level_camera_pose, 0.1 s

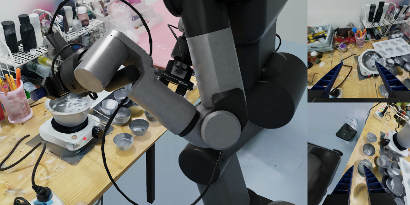R 29 699 962, -39 71 -59, -92 -31 24, 30. L -256 518 796, -58 60 55, 69 1 73, 102. Camera 746, 0 58 82, 100 0 0
R507675491461571441408469524030 L436629449442560555569501573102

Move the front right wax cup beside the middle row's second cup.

R508671492461571441408469524031
